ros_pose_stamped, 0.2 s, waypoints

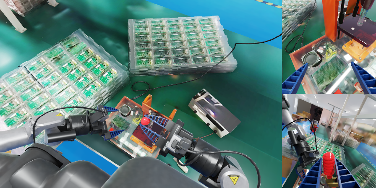R 276 97 376, 5 100 0, 93 -5 37, 28. L 290 246 134, 65 -58 -49, -66 -75 1, 101. Camera 109 18 917, 41 23 -88, 50 -87 0
right_pose: {position: {x: 0.2762, y: 0.0967, z: 0.3755}, orientation: {x: -0.412, y: -0.576, z: -0.595, w: 0.381}}
right_gripper: {position: 0.0280}
left_pose: {position: {x: 0.2895, y: 0.2462, z: 0.1344}, orientation: {x: 0.809, y: -0.302, z: 0.470, w: 0.180}}
left_gripper: {position: 0.1010}

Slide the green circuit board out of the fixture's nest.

right_pose: {position: {x: 0.2700, y: 0.0965, z: 0.3669}, orientation: {x: -0.368, y: -0.604, z: -0.624, w: 0.331}}
right_gripper: {position: 0.0000}
left_pose: {position: {x: 0.2881, y: 0.2457, z: 0.1350}, orientation: {x: 0.831, y: -0.259, z: 0.467, w: 0.156}}
left_gripper: {position: 0.1021}
